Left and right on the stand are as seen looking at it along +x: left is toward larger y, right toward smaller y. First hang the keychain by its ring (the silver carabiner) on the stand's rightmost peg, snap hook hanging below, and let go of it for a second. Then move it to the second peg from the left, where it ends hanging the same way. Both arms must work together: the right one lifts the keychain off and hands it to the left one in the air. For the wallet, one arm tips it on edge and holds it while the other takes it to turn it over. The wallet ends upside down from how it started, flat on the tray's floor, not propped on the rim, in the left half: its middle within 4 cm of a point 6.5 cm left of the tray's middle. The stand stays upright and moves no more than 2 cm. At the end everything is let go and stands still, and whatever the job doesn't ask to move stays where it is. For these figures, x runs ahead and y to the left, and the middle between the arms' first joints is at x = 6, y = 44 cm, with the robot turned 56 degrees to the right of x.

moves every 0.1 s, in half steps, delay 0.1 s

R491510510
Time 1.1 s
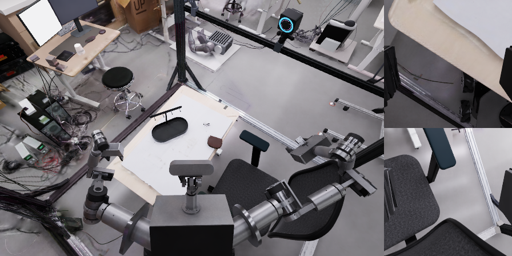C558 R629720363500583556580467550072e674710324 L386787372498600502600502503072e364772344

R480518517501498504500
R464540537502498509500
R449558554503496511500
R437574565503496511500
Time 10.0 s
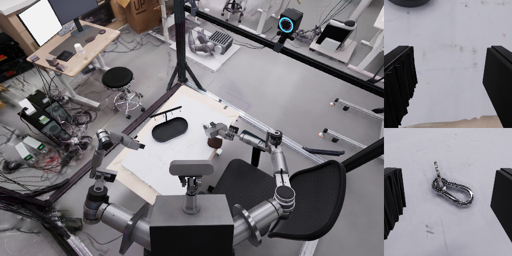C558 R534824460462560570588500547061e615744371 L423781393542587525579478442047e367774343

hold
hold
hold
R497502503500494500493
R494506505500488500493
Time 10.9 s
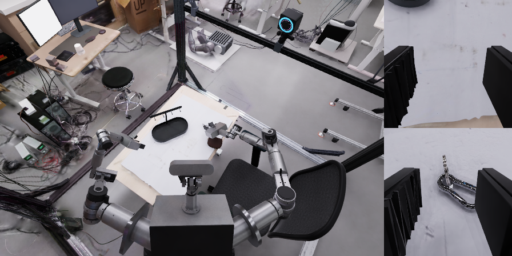C558 R531828461454561565582500558038e611742372 L423781393542587525579478442047e367774343

R497504510500490500500e519564478
R495512515499490504491e510588467
R494522519499490504491
R489524516497496503495
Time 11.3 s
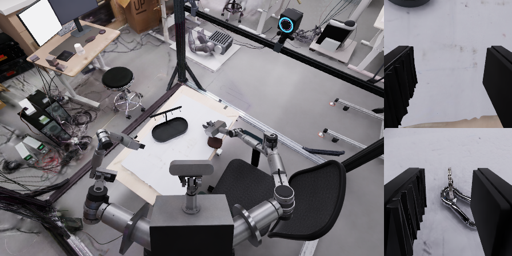C558 R529829464449560561576498566030e610751369 L423781393542587525579478442047e367774343

R488522511
R490512507
R492508506
R497504503500500500473
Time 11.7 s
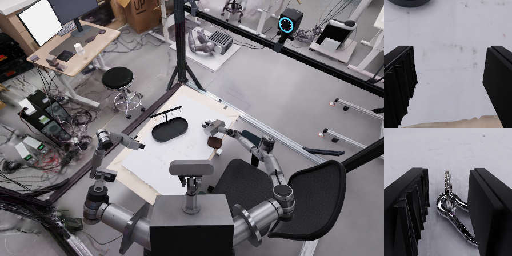C558 R527832466448560560575500566027e604758366 L423781393542587525579478442047e367774343

R498500499500500500473
hold
hold
hold
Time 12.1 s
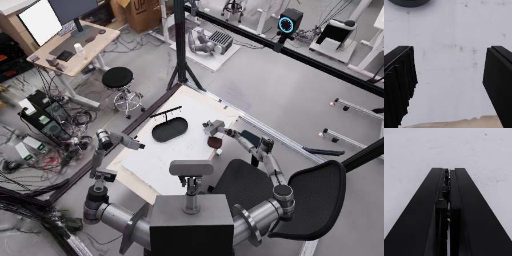C558 R527832466448560560575500566002e604759366 L423781393542587525579478442047e367774344

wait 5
R501492498 L513498506505506497500
R503484497 L527496514508512494500
R507466492 L554492530515526486494
R510450488 L577488543521536477494
R504436478503494503499 L595486551524544474491
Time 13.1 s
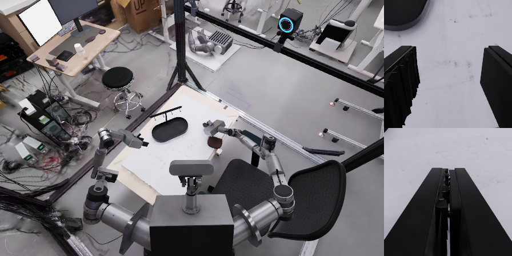C558 R527828464447561559575501566002e609755368 L431779398553581526568479430043e370776344

R496428470506488508499 L606486556527548471493
R480432455508480515499 L610482557528550469491
R466436444512472522499 L608482559527550471493
R457446433512466529499 L606484556525546472492
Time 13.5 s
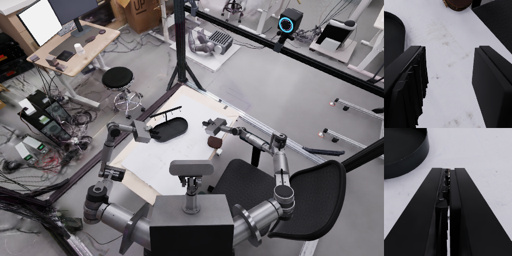C558 R523813456435553555566502575002e620751367 L453776410577562517533485407031e380777347

R450450429512464531499 L606488552525544472494
R447450426511462533499 L597500539519532478495
R445448425513462533499 L586512525510520486500
R445446425513462533499 L569522512506512493500
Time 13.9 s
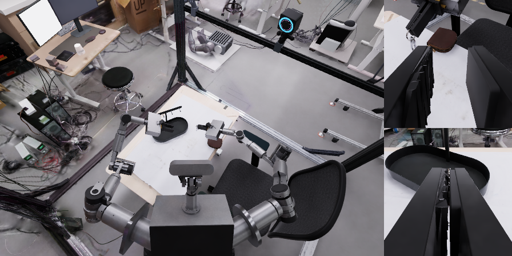C558 R512801440412531537540506591002e622767358 L474776420589545503505498400023e393772355

R443444425513462533499 L558528502
R450450437512466529499 L538522499
R456458445510470524499 L523518499
R469470464508480517499 L511508499
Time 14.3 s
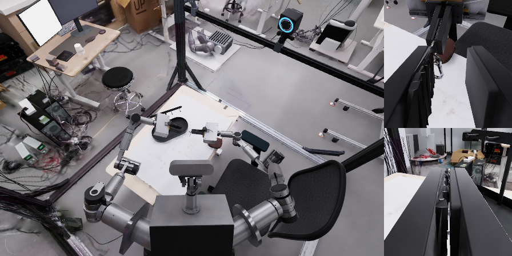C558 R501790424401508512512503599002e613774355 L485780421590543500501500400022e400771356

R481478480505490512499
R492490491501496504499
R497496497
hold
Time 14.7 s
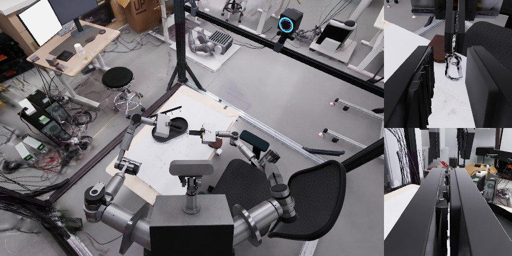C558 R498786420400501505505500600002e608774356 L485781421590543501501500400022e400771356

hold
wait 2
L506504500
L513508498
L528514496
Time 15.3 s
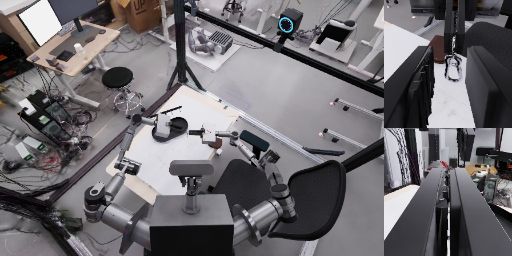C558 R498786420400500505505500600002e608774356 L486781421590543501501500400022e401771356

L539520495
L535520494
L531518494
L520510497
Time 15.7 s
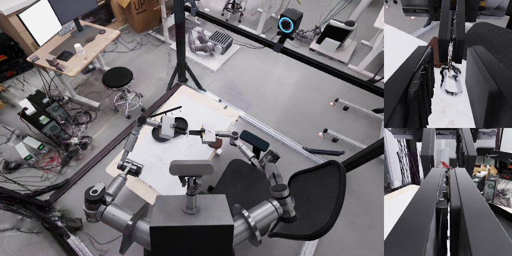C558 R498786420400500505505500600002e608774356 L493785420590543501501500400022e405772355

L511504499
L504502499500500500478
L502502501500500500478
hold
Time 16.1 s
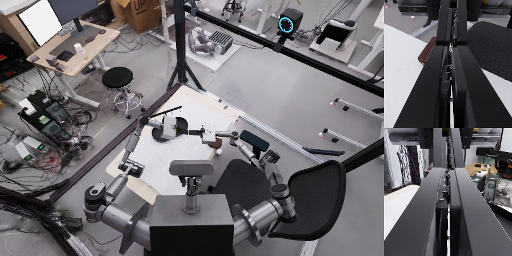C558 R498786420400500505505501600002e608774356 L495786420590543501501500400002e406772355

hold
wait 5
R500500500502500501521
R500500500502500501521
R500502500498500499507
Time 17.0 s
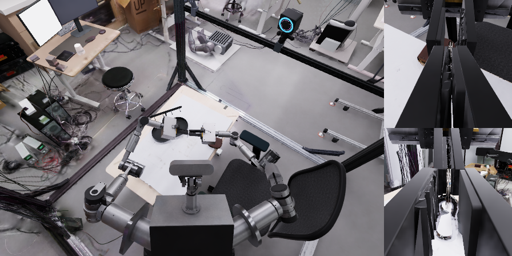C558 R498786420400501505505500600018e608774356 L495786420590544501501499400002e406772355

hold
hold
hold
R508500500 L494496498
R515500500 L488492499
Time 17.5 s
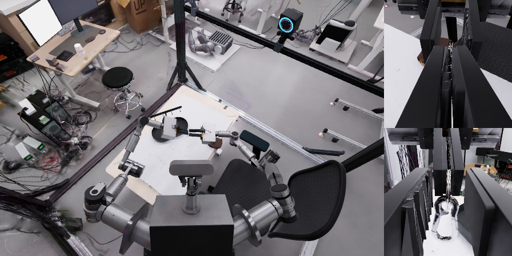C558 R498786420400501505505500600022e608774356 L495786420590544501501500400002e406772355

R530500503499504498500 L476492512500494500499
R540500506497508495500 L469492522499490502499
R541502518494520484511 L467498542499482504499
R536500527489530474511 L467504561499472504499
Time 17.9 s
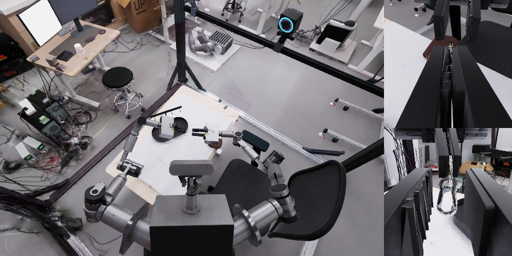C558 R504786422401504511511502599026e616773355 L491785423589545505506499400002e404773354

R530498534487538467517 L468510574498466506499
R522496544486546463514 L471514579498464508499
R507496533487536465518 L474516582498462508499
R511486526497526476514 L486510546499480504499
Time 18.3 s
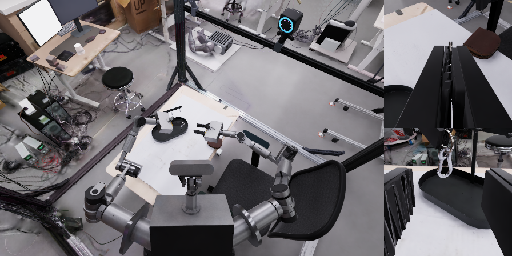C558 R509787430412531537541508591052e631758359 L484787440583548527532499405002e402773354

R498490514497518482500 L485508545499480504499
R496498507494514486500 L489504536499484502499
R512482524502514486500e482412524 L497502510
R515480525507508492500e496466505
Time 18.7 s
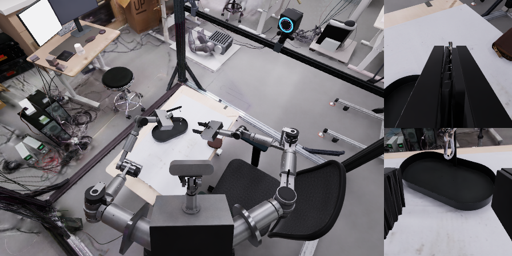C558 R510787433423544547555507583061e630733369 L481789448578550537544499410002e403772355

R495498509502510492509 L492504527499486502499
R492500519502524494509 L492504527499486502499
R485488537507538492500e454558507 L490508533499486504499
R465502534513548500500 L487506536499484504499
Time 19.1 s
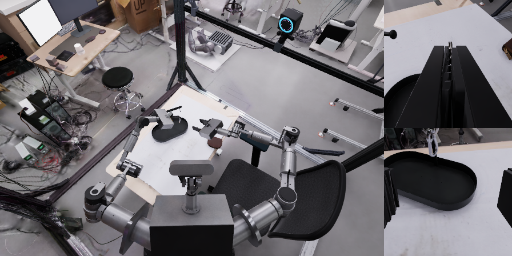C558 R511786439434547559567501574070e626733370 L479790452574552543551499414002e403772355

R459500511513528506500 L495502517499492502499
R451512504516528509500 L496502513500494500499
R443510517523540515500 L497500510
R425520501523538519500
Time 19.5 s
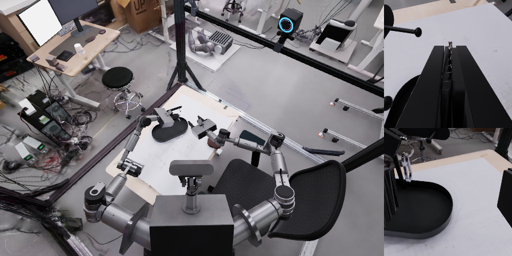C558 R503785445453535581586497552070e610749369 L478790457571553548556499417002e404771355

R449518502517528513500
R464514496508516507500
R485504500503508503500
R494500498
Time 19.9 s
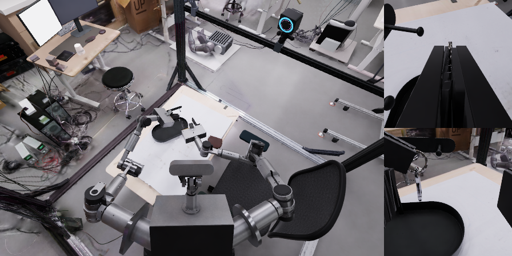C558 R494788445466523591594499535070e590763363 L478790457570553548557499418002e404771355

hold
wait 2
L507502510
L515506519
L515504527
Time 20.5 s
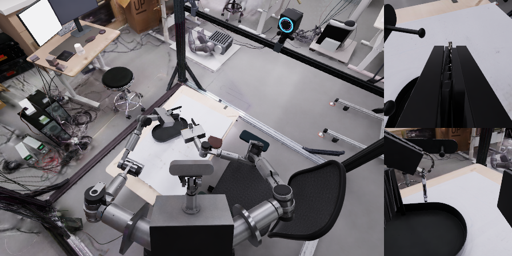C558 R493788445466522591594500535070e589764363 L479791458570553548557499418002e405770356

L513502533
L503498532
L493496529
L491500524
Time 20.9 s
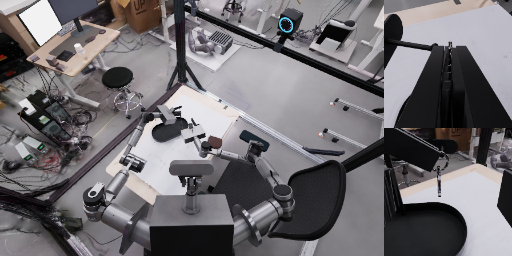C558 R493788445466522591594500535070e589764363 L481792464570553547556499417002e409763360

L491500522
L495502515
L498504508
hold
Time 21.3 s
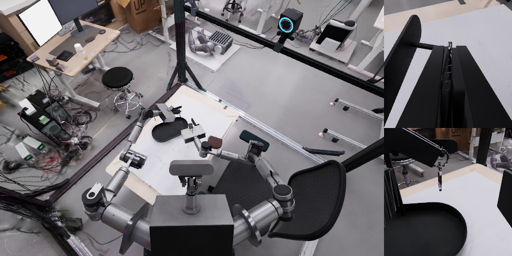C558 R493788445466522591594500535070e589764363 L479793468570553548556499417002e410759363

hold
hold
hold
L500500500500500500514
L500500500500500500514
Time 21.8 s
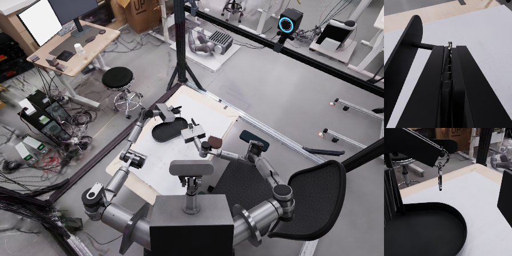C558 R493788445466522591594500535070e589764363 L479793468570553548556499417006e410758363

L501500498500500500505
hold
hold
hold
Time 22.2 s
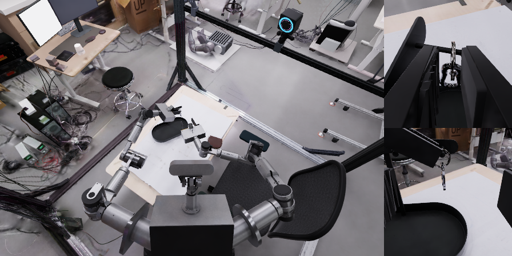C558 R493788445466522591594500535070e589764363 L479792469570552548557500418015e410759363

R500502500500498500500 L497496497
R502502501 L491492495
R506500500500494500500 L485486487505504504500
R508500500500490500500 L480480484510506509500
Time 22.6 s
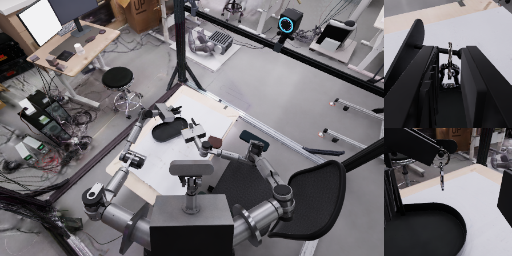C558 R493788445465522591593500536070e590763363 L478791467571552548556500417015e409760362

R512502501501490498500 L484486483525512520500
R512502501500488500500 L491492483542520529500
R512502501500488500500 L499506481553528539500
R514502502500490500500 L505510483560532545500
